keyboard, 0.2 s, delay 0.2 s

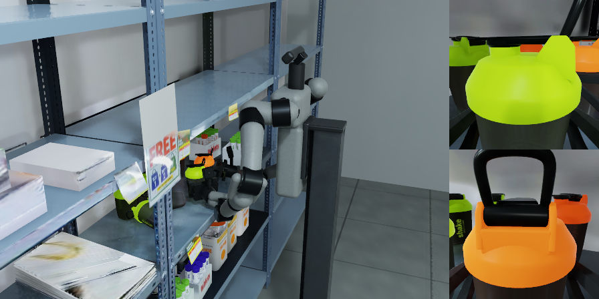R -82 771 1895, -98 -20 -2, -2 1 100, 77. L -115 778 1765, -49 -17 86, 87 0 49, 75. Camera 850, 0 34 94, 100 0 0

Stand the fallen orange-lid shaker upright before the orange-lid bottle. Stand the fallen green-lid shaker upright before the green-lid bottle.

R> z13 L> r2 i1 z15
